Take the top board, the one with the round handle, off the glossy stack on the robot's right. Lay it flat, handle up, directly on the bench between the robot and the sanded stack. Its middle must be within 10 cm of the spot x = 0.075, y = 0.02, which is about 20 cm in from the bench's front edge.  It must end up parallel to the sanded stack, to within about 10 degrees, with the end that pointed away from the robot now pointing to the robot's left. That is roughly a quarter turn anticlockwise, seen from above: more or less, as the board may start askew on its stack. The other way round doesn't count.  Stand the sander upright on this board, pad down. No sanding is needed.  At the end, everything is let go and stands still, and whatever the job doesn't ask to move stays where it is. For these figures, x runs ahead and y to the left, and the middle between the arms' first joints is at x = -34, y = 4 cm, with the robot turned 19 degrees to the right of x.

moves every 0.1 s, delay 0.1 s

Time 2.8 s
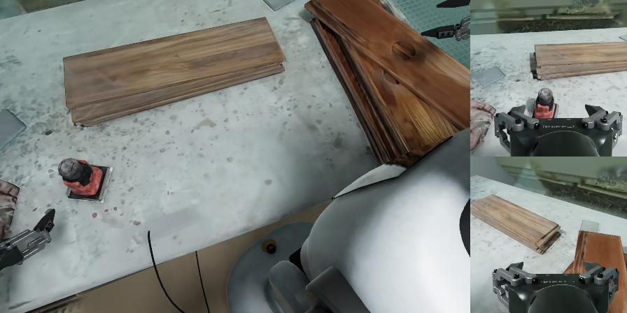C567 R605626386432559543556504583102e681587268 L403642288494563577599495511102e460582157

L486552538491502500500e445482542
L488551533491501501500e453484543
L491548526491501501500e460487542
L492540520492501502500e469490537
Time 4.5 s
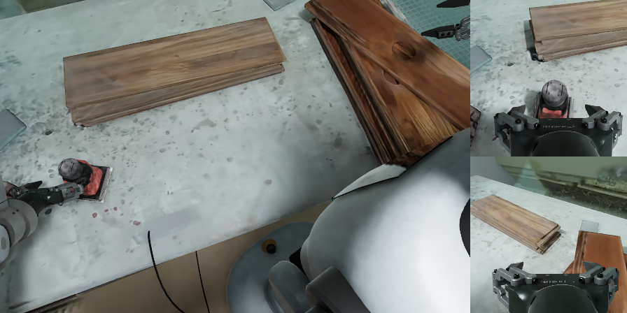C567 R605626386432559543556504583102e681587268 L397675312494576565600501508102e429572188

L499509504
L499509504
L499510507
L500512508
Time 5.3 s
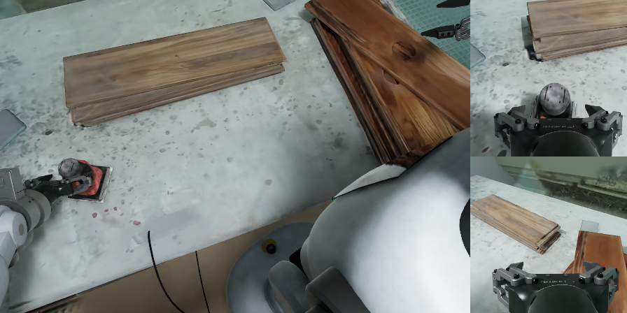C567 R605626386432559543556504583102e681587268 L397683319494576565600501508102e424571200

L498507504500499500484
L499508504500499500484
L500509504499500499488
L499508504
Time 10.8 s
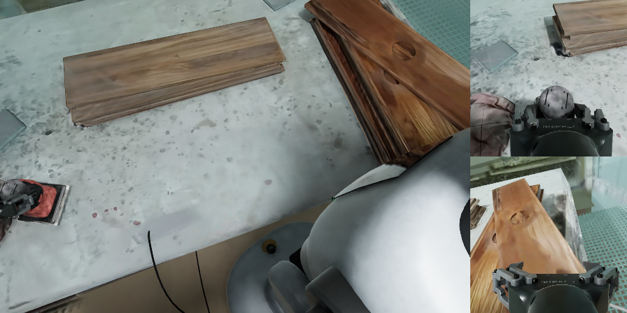C567 R679667362464565567593524527102e668585240 L375673304494576564600501509063e427569193

R514509487499504500500e496499495
R509506491498503500500
hold
hold
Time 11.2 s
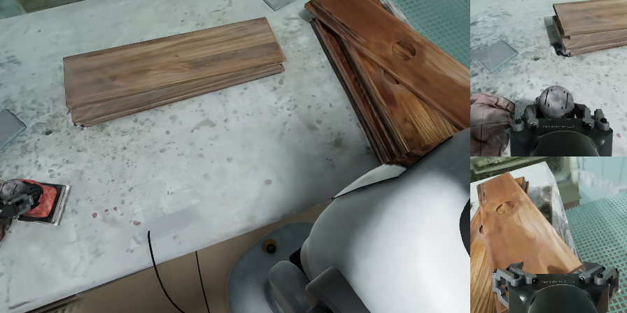C567 R682669358466566567594524523102e666584237 L375673304494576564600501509063e427569193

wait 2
R498502505
R495504510
R492505513501499500500
R492505514
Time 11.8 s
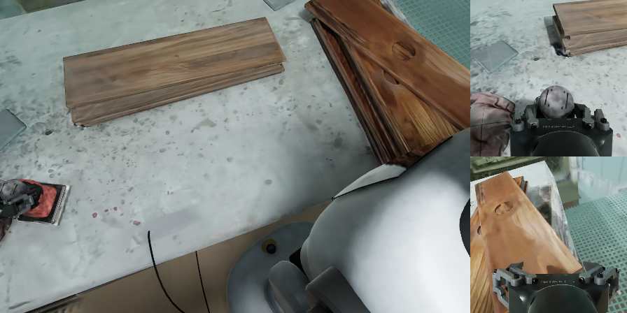C567 R682670361467567567594523523102e667585239 L375673304494576564600501509063e427569193

R493505513500499501500
R494503510
R496504510
R495505511500499500500
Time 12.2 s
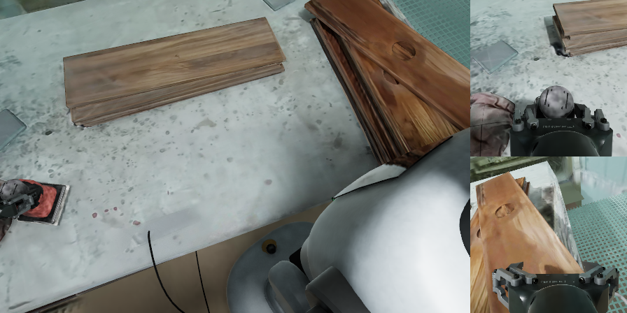C567 R679671366466566567594524525102e669587242 L375673304494576564600501509063e427569193

R493505513
R494506513
R494506512
R495504509
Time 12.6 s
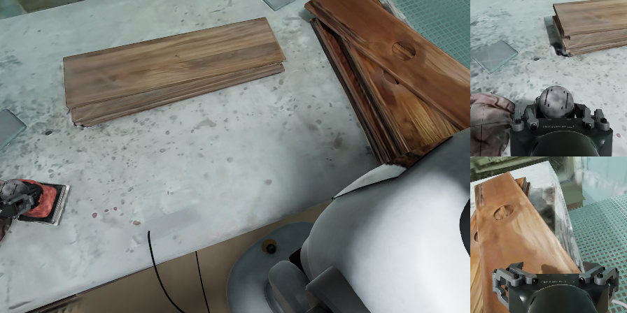C567 R677673371465566566594524525102e670589245 L375673304494576564600501509063e427569193

R498508505
R500513502
R501516501
R501512501
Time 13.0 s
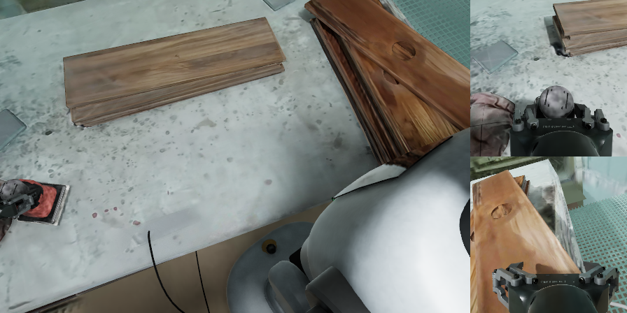C567 R676677373465566566594524525102e671592247 L375673304494576564600501509063e427569193

R498511499
R496512496
R492508493
R490503490500502500500
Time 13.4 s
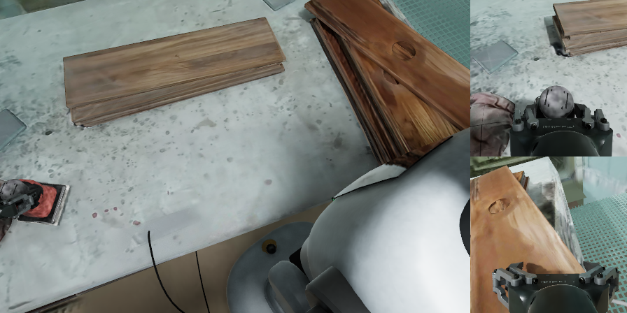C567 R675681372466566567594523525102e670593246 L375673304494576564600501509063e427569193

R487502488500503500500
R487502487499503501500
R487502488499503501500
R487501488500503500500
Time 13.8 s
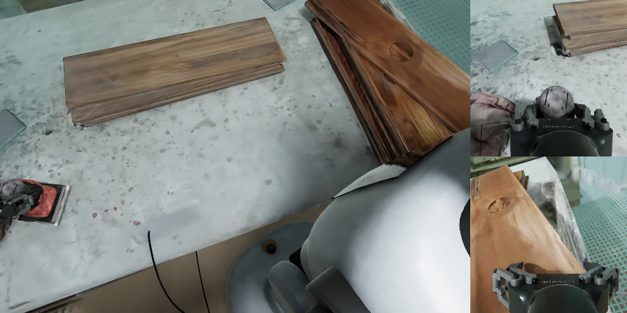C567 R671681368469566568595523521102e666594241 L375673304494576564600501509063e427569193

R490501491
R490501491500502501500
R489501491499503501500
R486502488499504501500e493491488
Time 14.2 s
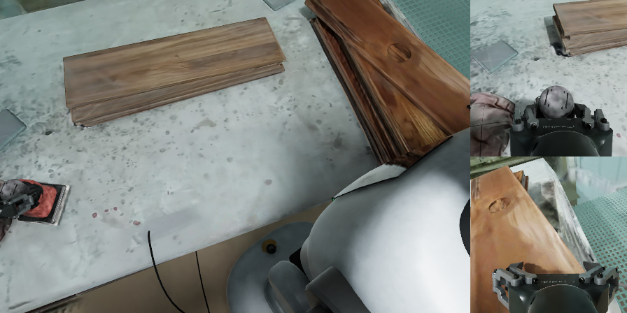C567 R668681364472566569596523517102e663593236 L375673304494576564600501509063e427569193

R486501489500503500500e493488488
R485502488500503500500
R486501489500503501500
R489501492e498489495
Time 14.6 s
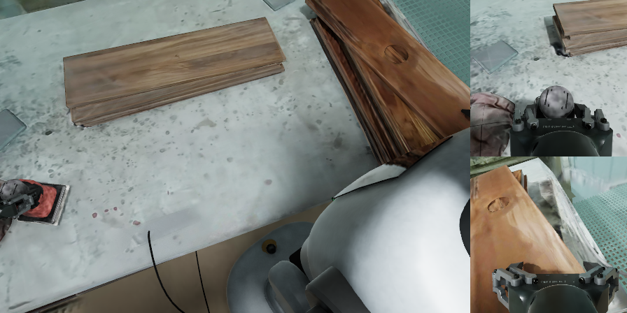C567 R664681361475566571597523512102e660590232 L375673304494576564600501509063e427569193

R490501492499502501500e500485496
R488502490499503500500
R485501489500503500500
R485500490500503500500e496485493
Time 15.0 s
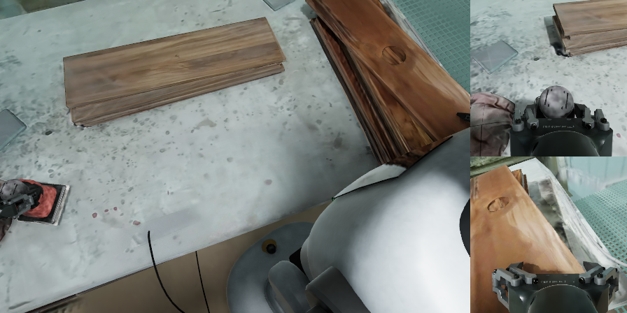C567 R659681358479566572597523508102e658586229 L375673304494576564600501509063e427569193

R485500491500503501500e500481496
R484501489499503501500
R489501492
R496497498e507485504
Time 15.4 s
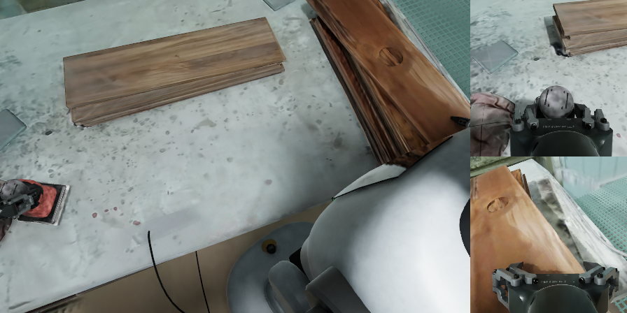C567 R655681355482566573597523503102e656582227 L375673304494576564600501509063e427569193

R503493502e512481509
R503490500
R503486500
R501485501
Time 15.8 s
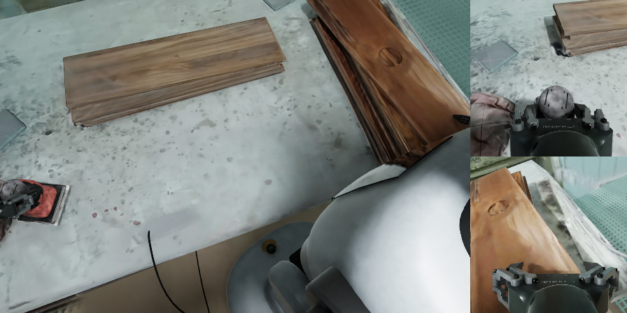C567 R656678355481566572597524503103e658577228 L375673304494576564600501509063e427569193

R501487500
R498488501
R495487502e500489500
R494486503e499490499
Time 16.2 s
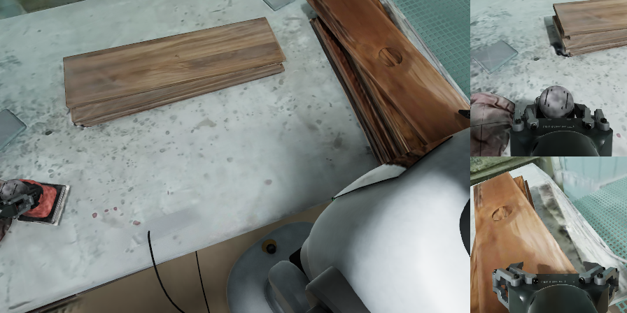C567 R655672355481566572597524503103e658573227 L375673304494576564600501509063e427569193

R493487502
R494487502
R494487502
R495490502
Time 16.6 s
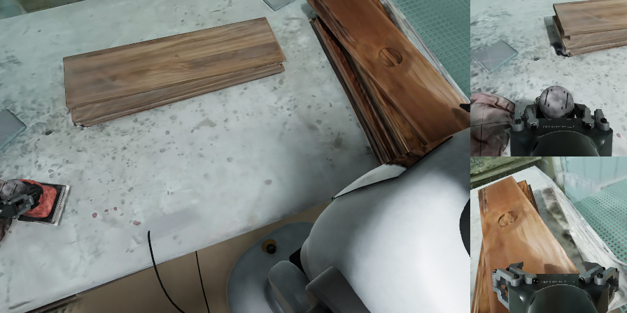C567 R653667357481566572597524503103e657570226 L375673304494576564600501509063e427569193

R498495501
hold
hold
hold
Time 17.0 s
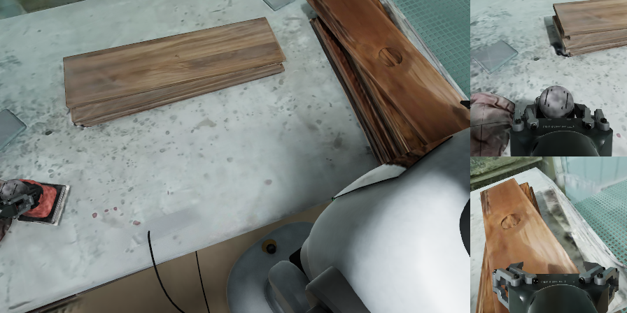C567 R652665357481566572597524503103e657569227 L375673304494576564600501509063e427569193

R497502503500499500500e503502503
R488506512500495499500e513506513
R476512524500490498500e526513527
R464515535500485497500e536519541
R455516544501481496500e540522554
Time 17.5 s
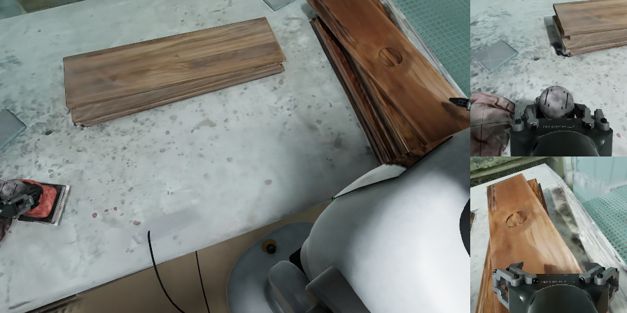C567 R644669365474568569597521516103e666573238 L375673304494576564600501509063e427569193

R448514550503479494500e540523566
R443510552504479492500e536521574
R440505551505478492500e529517578
R440500549507478491500e521513578
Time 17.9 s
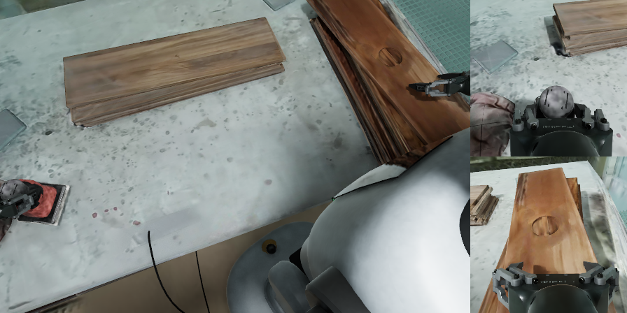C567 R625673383463568564591510541103e679580261 L375673304494576564600501509063e427569193

R446497545508481491500e513509573
R452493537507484492500e506505562
R464493528506488494500e502502548
R478495517504493496500e500500529
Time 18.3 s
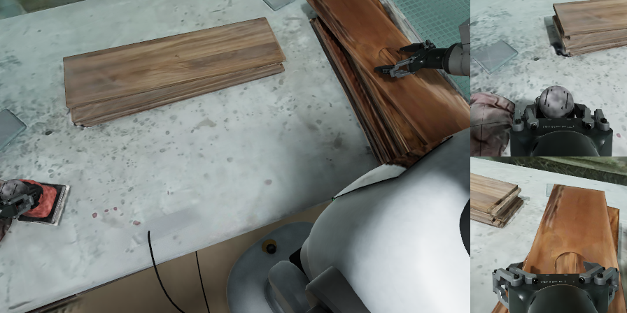C567 R603671402455566560576493564103e684583288 L375673304494576564600501509063e427569193

R492499507502498498500e500500512
R498500502
hold
R498499500
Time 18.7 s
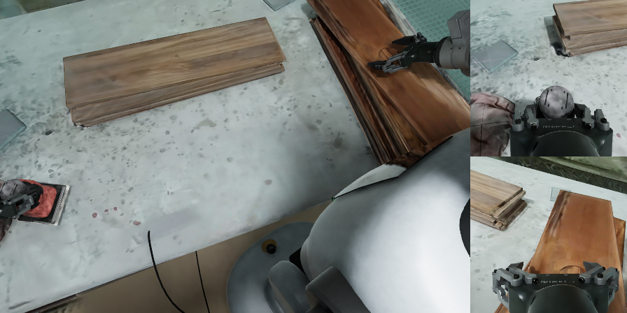C567 R601671403455566560575491565103e684584295 L375673304494576564600501509063e427569193

R498499500
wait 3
R497503505
R494506509
R494508511
R494508511
R495508511
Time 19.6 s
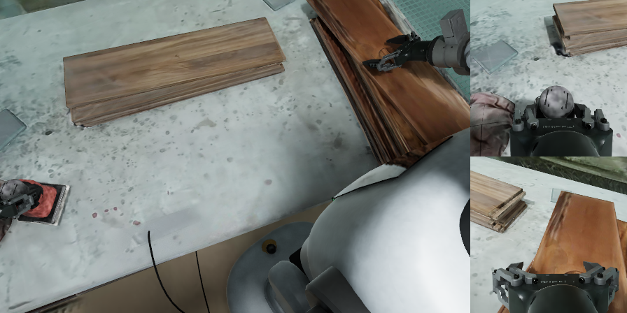C567 R599673407455566560575491566103e684584299 L375673304494576564600501509063e427569193

R497505507
R497506507
R495507509
R494508511
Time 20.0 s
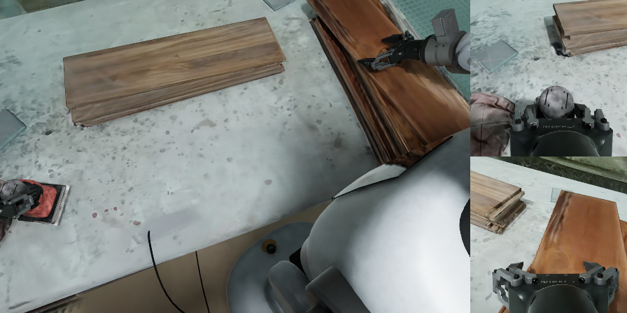C567 R596676410455566560575491566103e683584306 L375673304494576564600501509063e427569193

R495508511
R495509511
R497506507
R503507504
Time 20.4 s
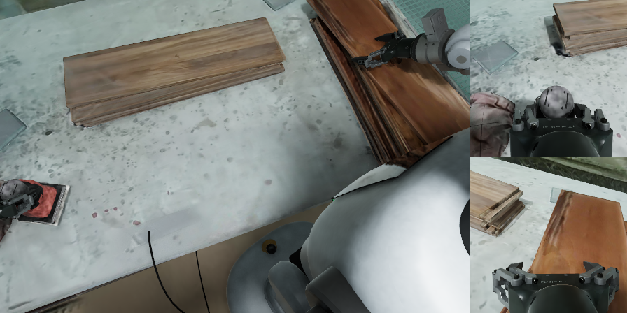C567 R594679414455566560575491566103e681583313 L375673304494576564600501509063e427569193

R507511504
R511508505
R515506505498502499500
R519506505498503499500
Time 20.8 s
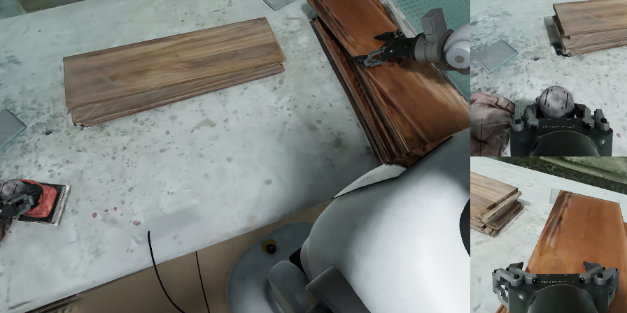C567 R596680417455565561575491566103e681583314 L375673304494576564600501509063e427569193

R520506505499503499500
R518507504499503499500
R518507504499503499500
R519506505499503498500
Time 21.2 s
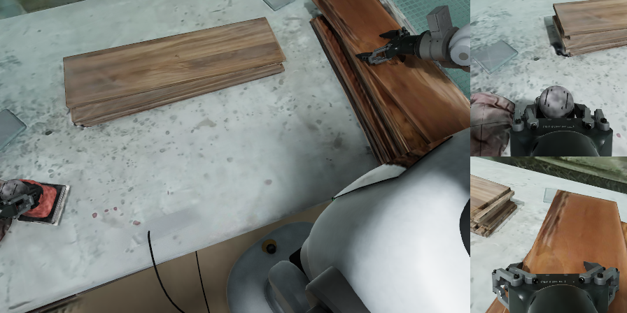C567 R599680418455565561576492564103e681584313 L375673304494576564600501509063e427569193

R523507507499503498500
R522506507499503499500
R518506504499503499500
R510503499499502498500
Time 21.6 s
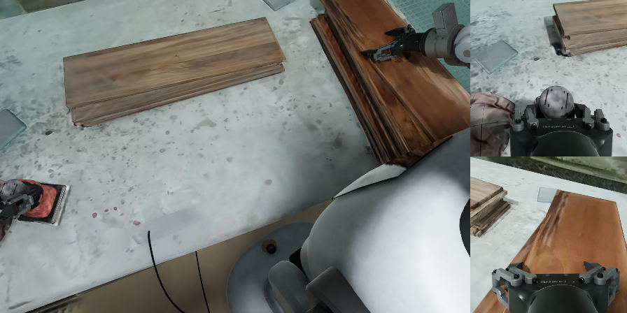C567 R604680421457565563578492562103e682584312 L375673304494576564600501509063e427569193

R503498496
R502492497
R502487500
R502492500
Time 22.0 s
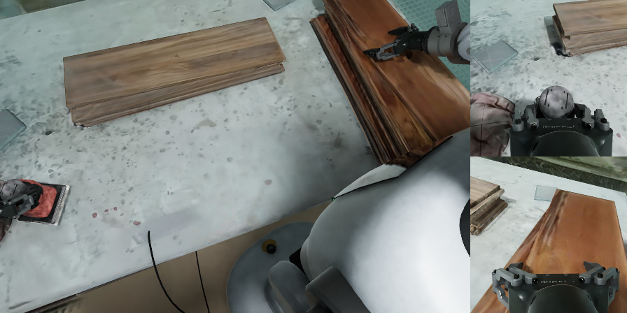C567 R605677421458566563578491562103e682584310 L375673304494576564600501509063e427569193

R505494501
R509494502
R513494500498501503500
R515498496496502505500
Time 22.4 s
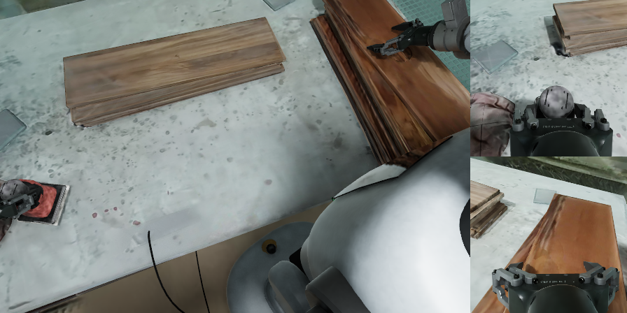C567 R606674421457566562578492562103e683585307 L375673304494576564600501509063e427569193

R518500494495503505500
R517499494496502505500
R515499495497502504500
R515499495496502504500
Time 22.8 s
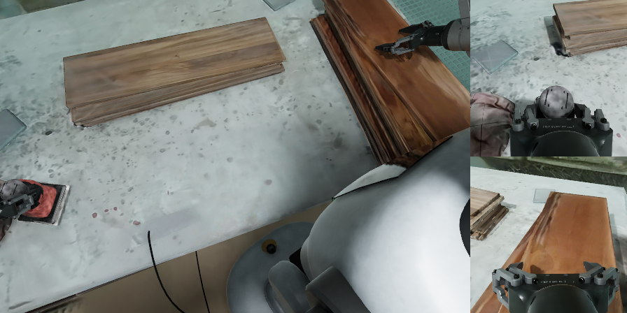C567 R612674418453566559580502560103e683585301 L375673304494576564600501509063e427569193

R514498494495502505500
R517499494496503505500
R517499494496502506500
R515499495496502505500
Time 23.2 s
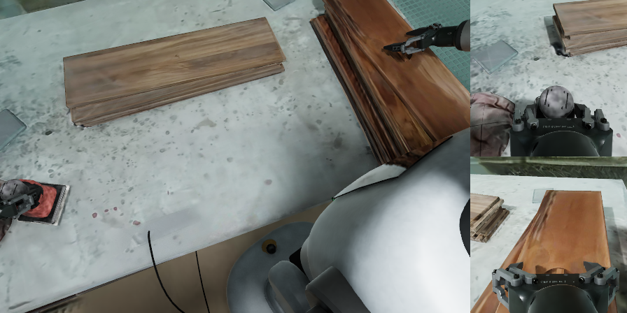C567 R617673415448565556580513559103e684586297 L375673304494576564600501509063e427569193

R516499496496502504500
R515499493496502505500
R518499494496503505500
R517499493496502505500
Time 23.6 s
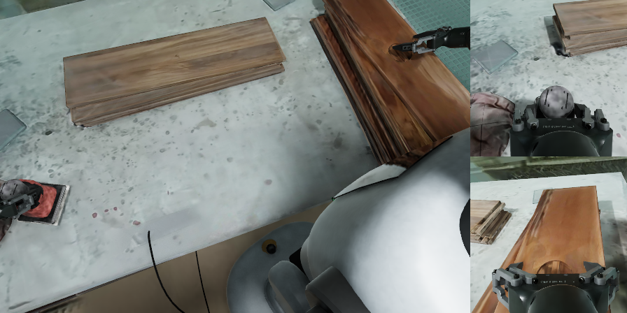C567 R622672413445564554580522556103e684586294 L375673304494576564600501509063e427569193

R515499495496502504500
R515499495496502505500
R515498494496502506500
R518500494495502505500
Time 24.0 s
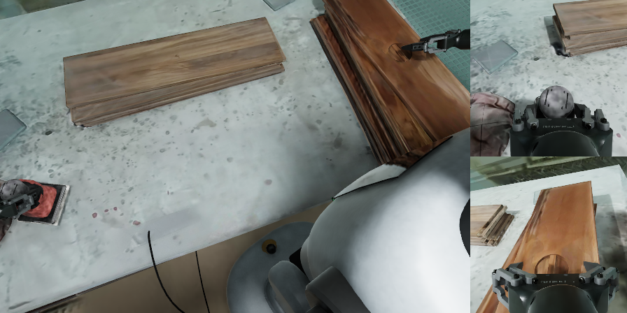C567 R625671411441562551579530554103e684586293 L375673304494576564600501509063e427569193

R517499494495502505500
R515499495497502504500
R515499494497502504500
R515499493496502505500e501492501
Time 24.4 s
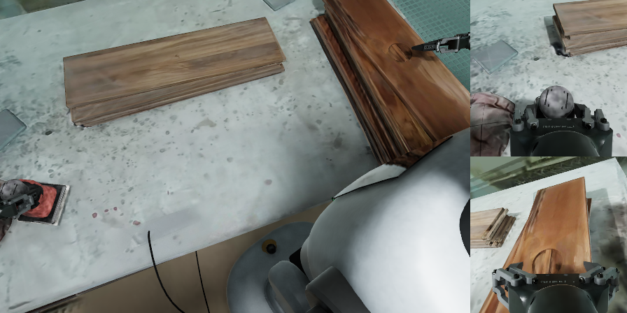C567 R631670408437560549577540550103e684585291 L375673304494576564600501509063e427569193

R517499494495502505500e501491503
R517499494495502505500
R514499495496502504500
R514499495496502504500
